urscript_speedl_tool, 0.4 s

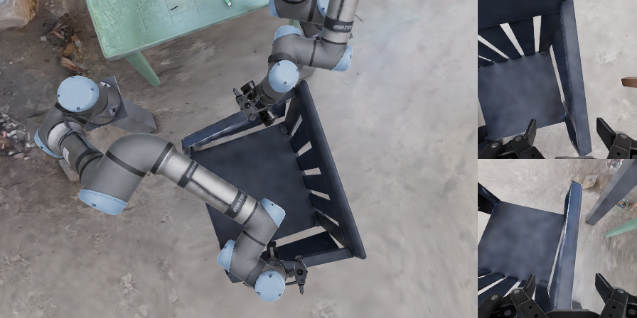R 6 1472 198, -28 94 -18, -55 0 83, 88. L 80 1459 -300, 9 100 0, 10 -1 -99, 87. Camera 1597, -3 100 3, 100 3 0

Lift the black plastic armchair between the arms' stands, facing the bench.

speedl(in_tool([-0.017, 0.005, 0.074, -0.06, -0.03, 0.16]), a=5) # right
rq_move(0) # right
speedl(in_tool([0.029, 0.053, 0.111, 0.03, -0.08, -0.15]), a=5) # left
rq_move(1) # left
